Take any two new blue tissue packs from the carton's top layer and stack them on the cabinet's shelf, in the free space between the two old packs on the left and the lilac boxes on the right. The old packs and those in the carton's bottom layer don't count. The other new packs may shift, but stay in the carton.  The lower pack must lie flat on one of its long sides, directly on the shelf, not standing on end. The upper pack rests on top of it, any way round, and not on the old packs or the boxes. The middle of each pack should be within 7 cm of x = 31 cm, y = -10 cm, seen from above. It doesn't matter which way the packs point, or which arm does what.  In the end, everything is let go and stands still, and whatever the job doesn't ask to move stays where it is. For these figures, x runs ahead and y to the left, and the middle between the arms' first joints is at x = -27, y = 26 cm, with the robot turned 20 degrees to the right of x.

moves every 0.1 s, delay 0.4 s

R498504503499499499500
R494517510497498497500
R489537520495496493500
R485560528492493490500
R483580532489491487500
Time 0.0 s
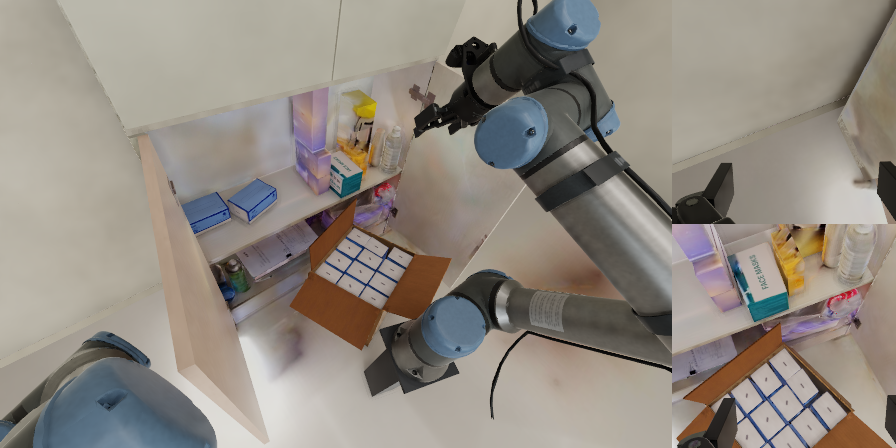C552 R569592395486587546596500529088 L357591329486588546596501527088

R484598531486489485500
R489612526483487484500
R496624517481485484500
R504631506480485484500
R512633493479485485500
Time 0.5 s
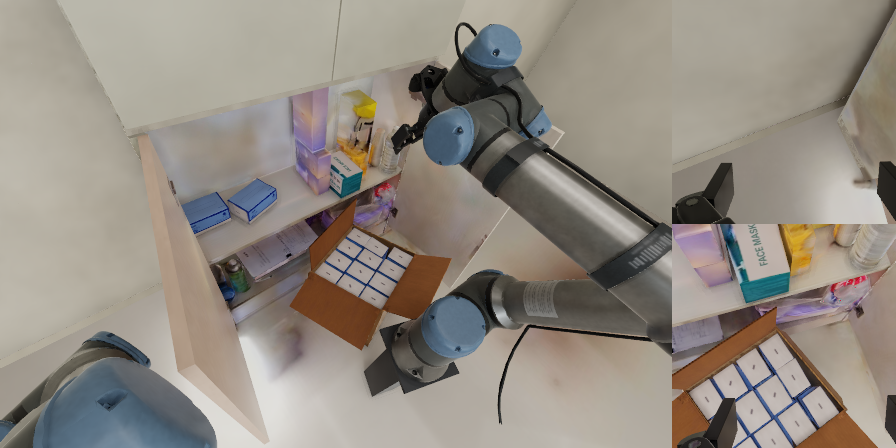C552 R562620406496594533591490540088 L357591329486588546596501527088

R520629480478485486500
R527621468478485487500
R532609459479485489500
R534594454480487491500
R533577454481489493500
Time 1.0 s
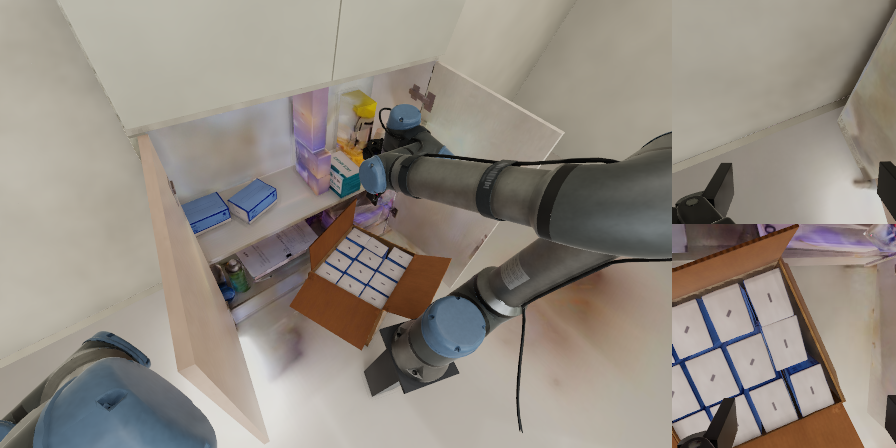C552 R565678408515599503576487564088 L357591329486588546596501527088

R530560457484491494500
R524543466488493496500
R516525478493496498500
R507511490497498499500
R502502498
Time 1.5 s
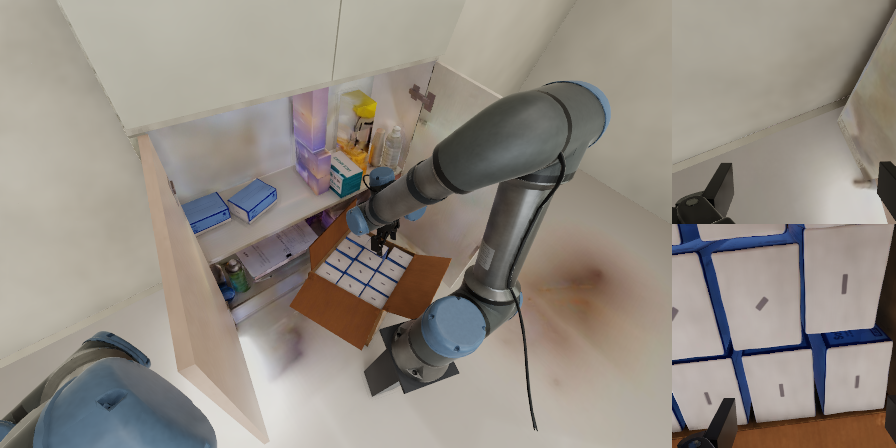C552 R579718388530593477560500580088 L357591329486588546596501527088

hold
hold
hold
R502504497500500500480
R503508494500500500480
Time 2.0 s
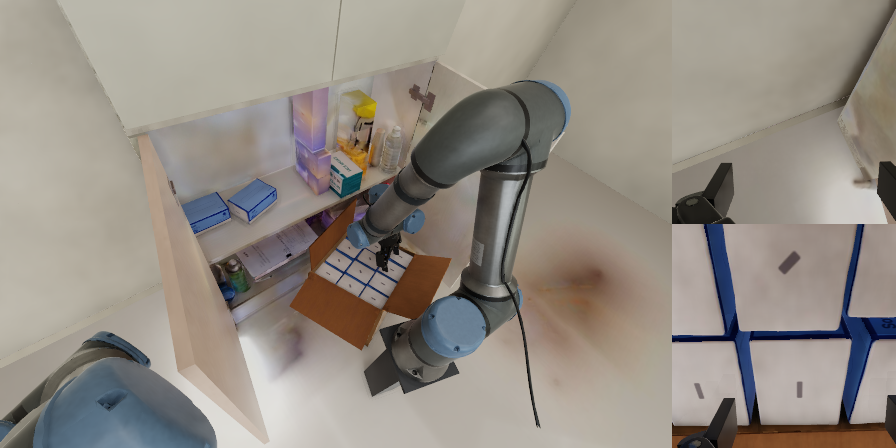C552 R583725382533590473557503582088 L357591329486588546596501527088

R505511492500500500481
R504511494
R502510496
R501508498
R501505499
R501504499
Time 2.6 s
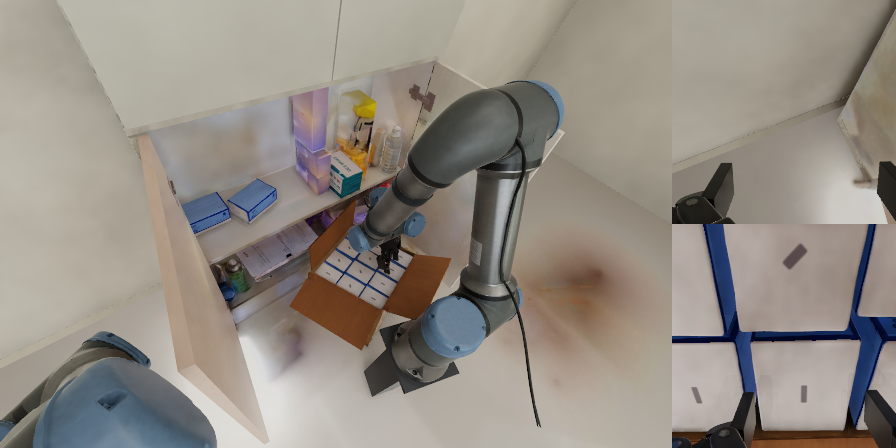C552 R584727381533590473557503582067 L357591329486588546596501527088

R501504499
R501505499
R501505499
R501506499
R501508499
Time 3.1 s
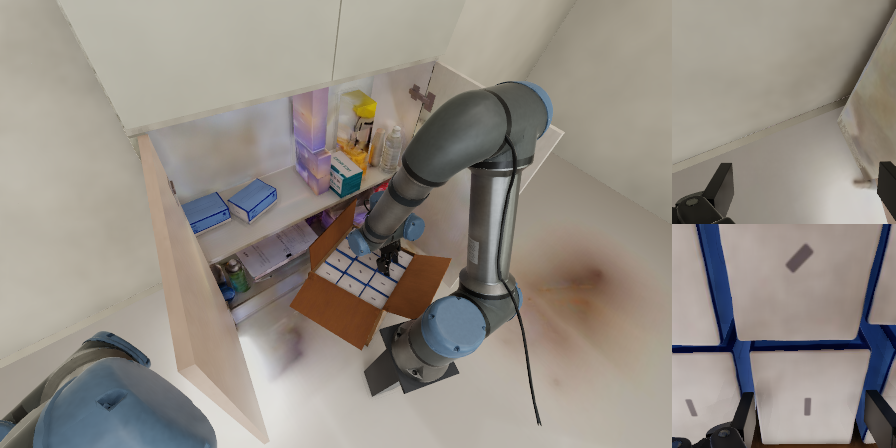C552 R584730380533590473557503582067 L357591329486588546596501527088

R501511499
R501512499
R501513499
R500509499
R500506500
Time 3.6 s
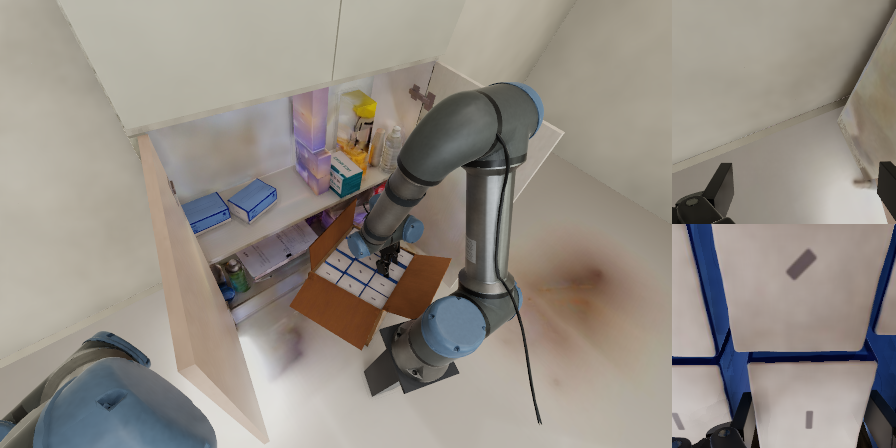C552 R584734380533590473557503582067 L357591329486588546596501527088

R500503500500500500460
R500503500500500500460
R500501500500500500460
R500497500500500500460
R500497500500501500460
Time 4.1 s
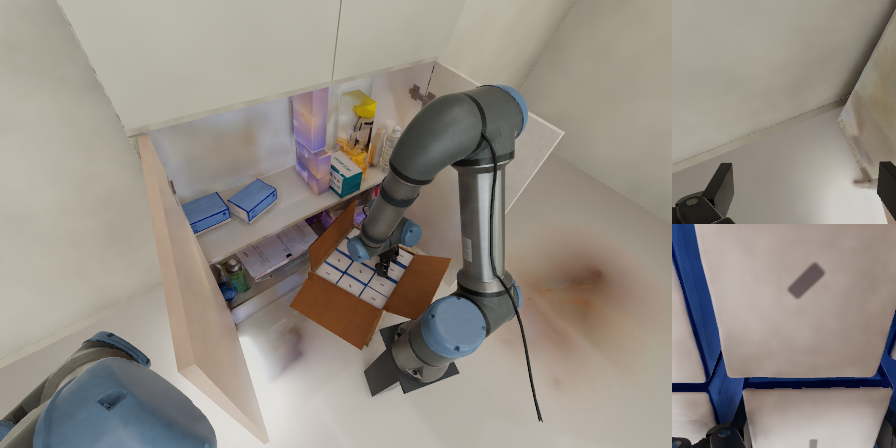C552 R584737379533590473557503582066 L357591329486588546596501527088

R499493500500501500460
R499490500
R499487501
R499485502
R499485501
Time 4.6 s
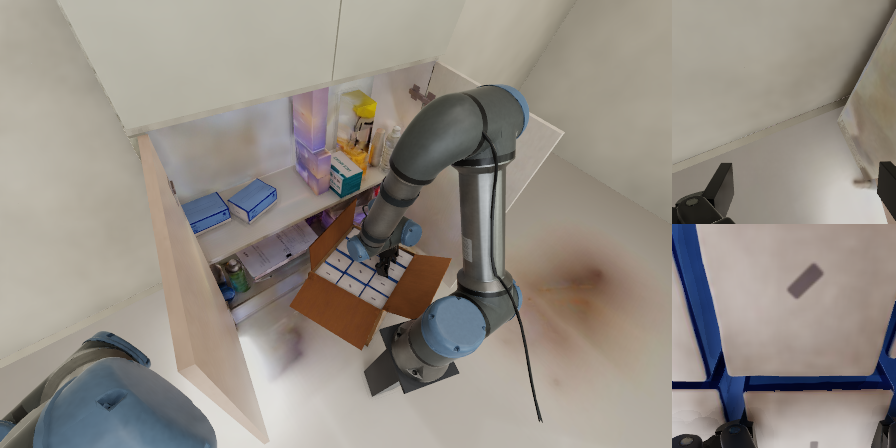C552 R584736379533590473558503582060 L357591329486588546596501527088

R499485501
R498485502
R499485501
R498485502
R499485502
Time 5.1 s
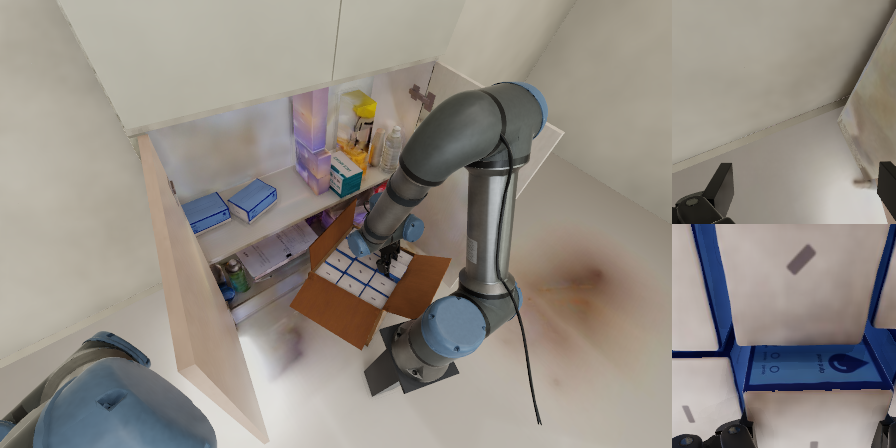C552 R584731380533590473558503582060 L357591329486588546596501527088

R498486502
R499485501
R498485501
R499485502
R498485502
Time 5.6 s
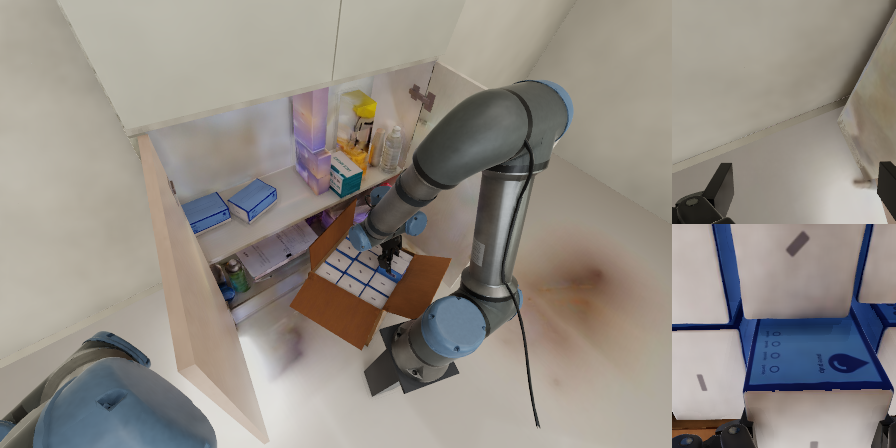C552 R584724380533590473558503582060 L357591329486588546596501527088

R499485502
R499485501
R498485502
R498485502
R498485502
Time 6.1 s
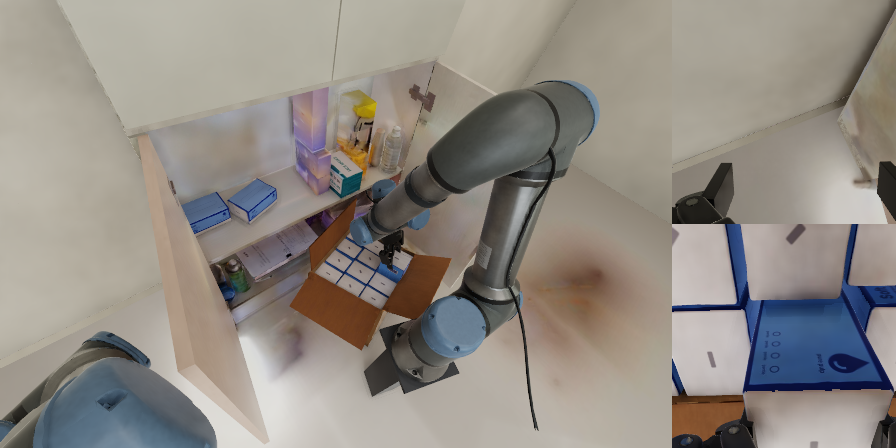C552 R583718381533590473558503582060 L357591329486588546596501527088

R499485501
R499485502
R498485502
R498485502
R498485501
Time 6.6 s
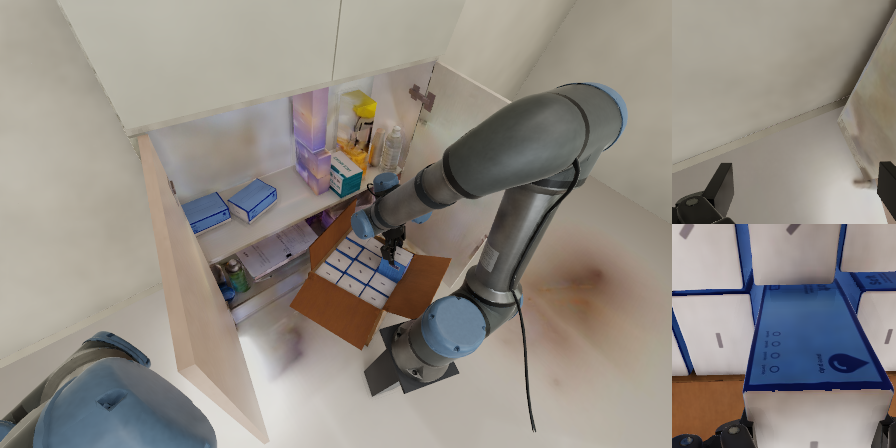C552 R583710381533590473558503582060 L357591329486588546596501527088

R499485502
R499485502
R499490502
R499495501
hold
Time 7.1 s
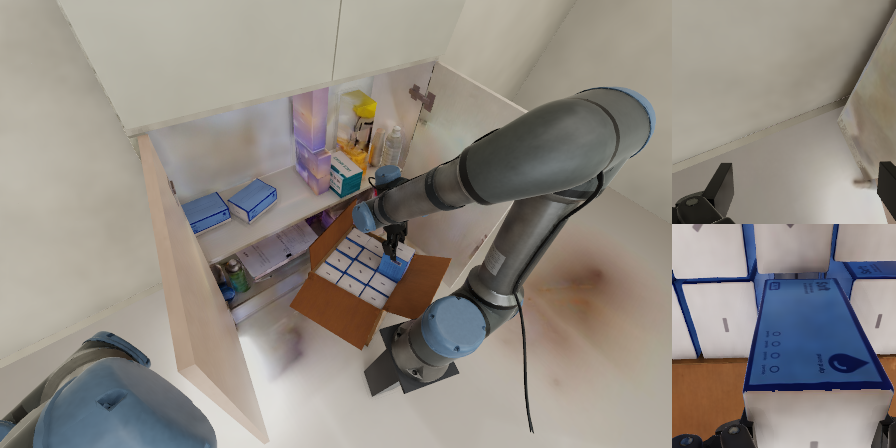C552 R583704382533590473558503582060 L357591329486588546596501527088

hold
R495497503503498501490
R481489508510495505490
R463477515520491511490
R445464517529487517490
R434453515533485522490
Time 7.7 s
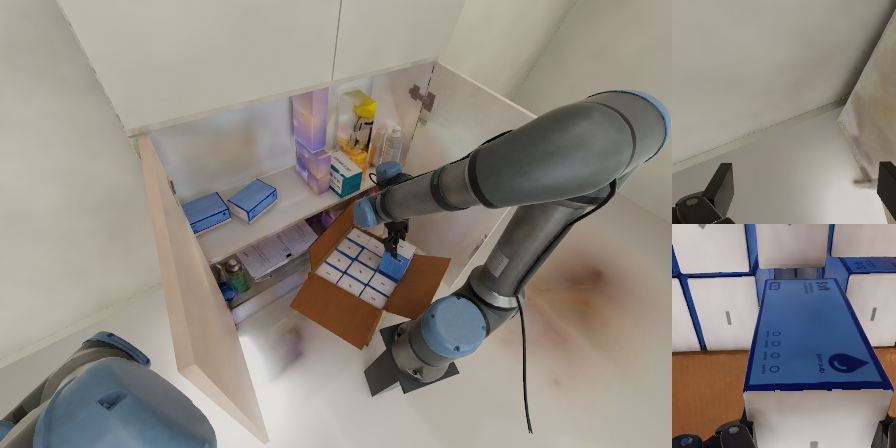C552 R582701382533590473557503582060 L357591329486588546596501527088

R428445508534484526490
R432442500531485529490
R441445493527486528490
R455454490520489524490
R472470491513493515490
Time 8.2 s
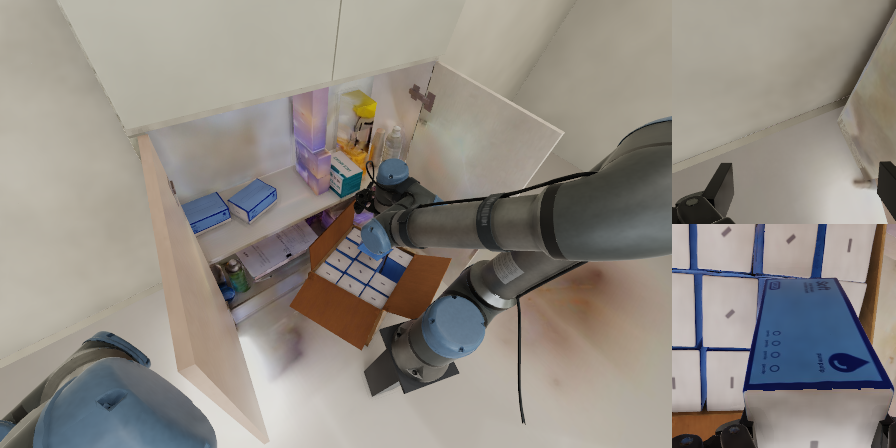C552 R558685389508598518543480588060 L357591329486588546596501527088

R489486495505497507490
R498497498
hold
hold
hold
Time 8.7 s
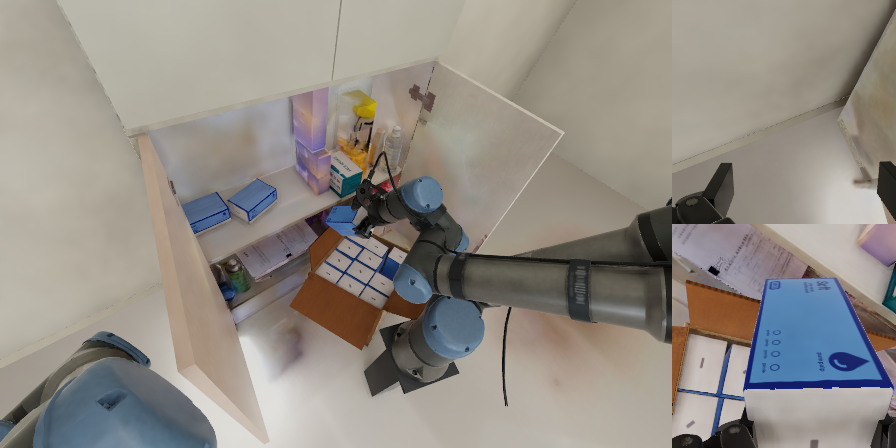C552 R540667386474586544538467586060 L357591329486588546596501527088

R498499502
R494497505501501502490
R487495510502502504490
R479492515503503506490
R472491520503504507490
R467489524504504508490
R463490528504505510490
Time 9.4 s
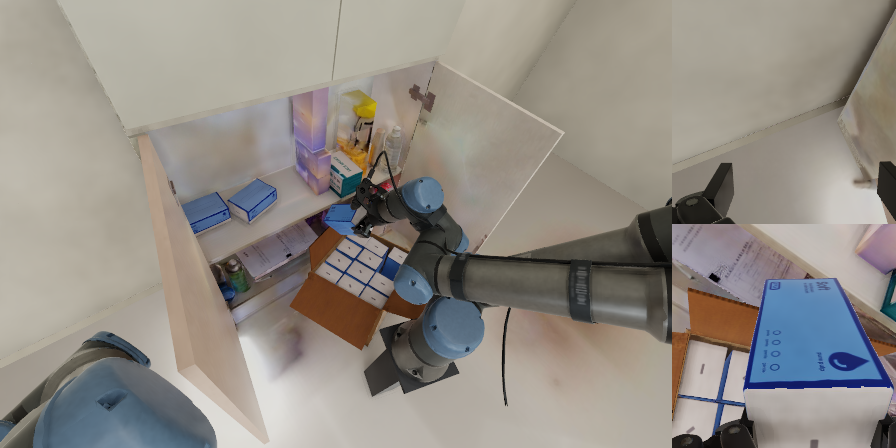C552 R538666387472585545540467586060 L357591329486588546596501527088

R459490531505505511490
R456493533505506513490
R455496534505507513490
R454500534505507514490
R455503533505507515490
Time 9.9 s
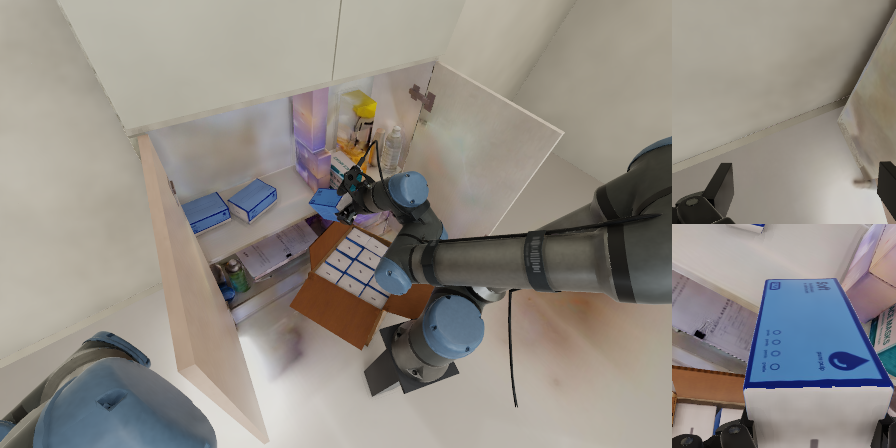C552 R525662397465579551548468582060 L357591329486588546596501527088

R458507531505506515490
R461511529504506516490
R464515527504506515490
R469519524504506516490
R474521521504506515490
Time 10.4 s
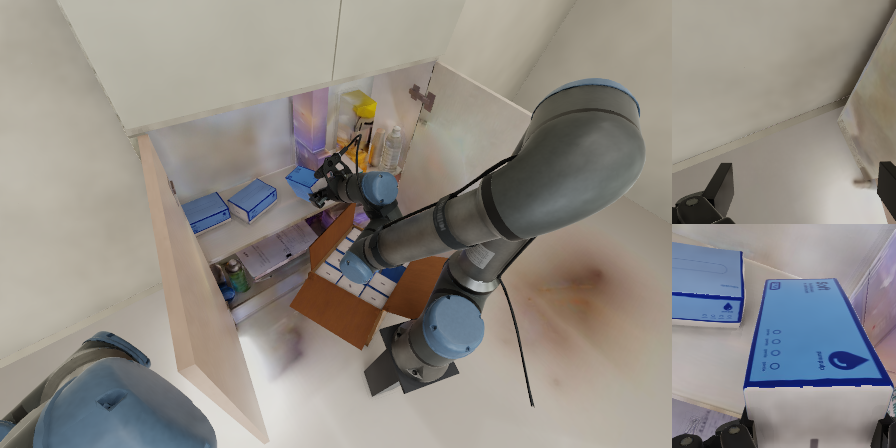C552 R503662413454564562564475573060 L357591329486588546596501527088

R479522518504505515490
R484523514503504513490
R489523511503503512490
R493522508502503511490
R496519506502503510490
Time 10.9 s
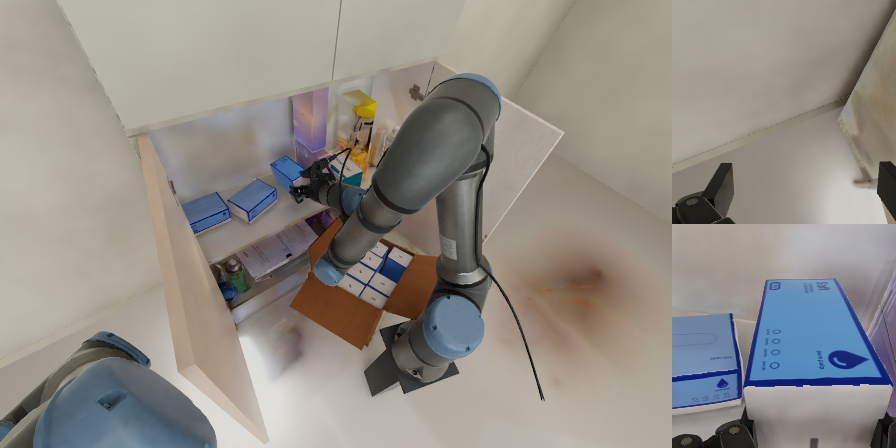C552 R489670424447547570575487565060 L357591329486588546596501527088

R498517504501503508490
R499513502501502506490
R499508501501501504490
R500503500
hold
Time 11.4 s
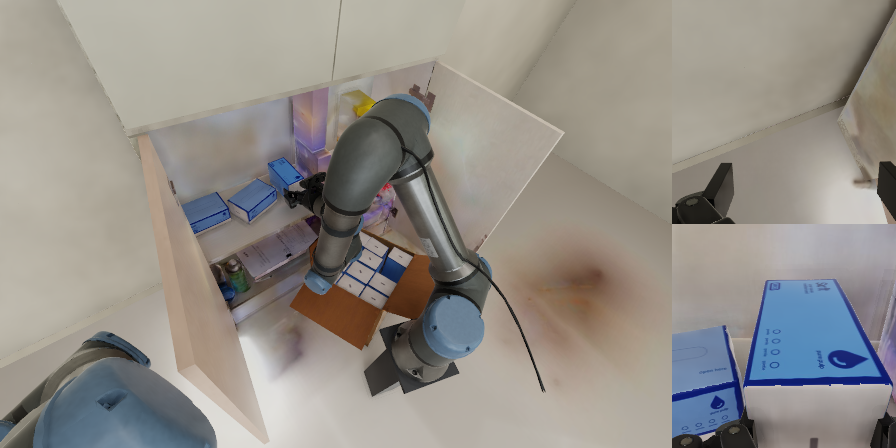C552 R486679427443535575579498561060 L357591329486588546596501527088

hold
hold
hold
R500504500
R500507500
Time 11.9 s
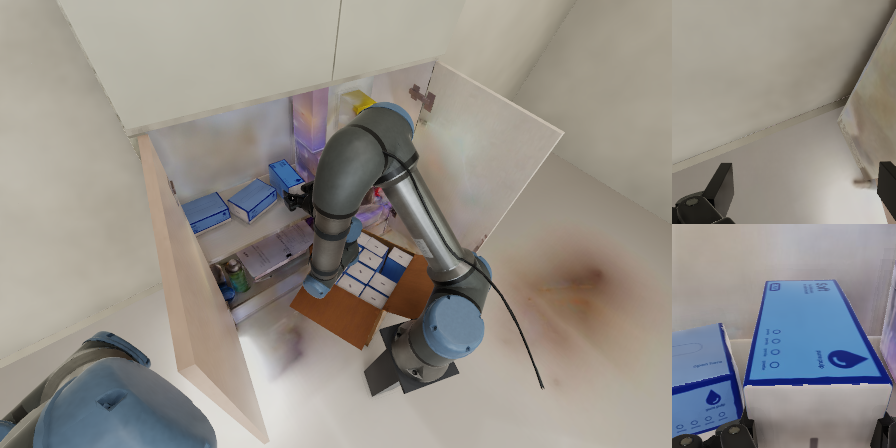C552 R486681428443533575580500560060 L357591329486588546596501527088

R500508500
R500506500
R500505500
R499504500
R499502500
R499501500
R500501500500500500519
R500501500500500500519
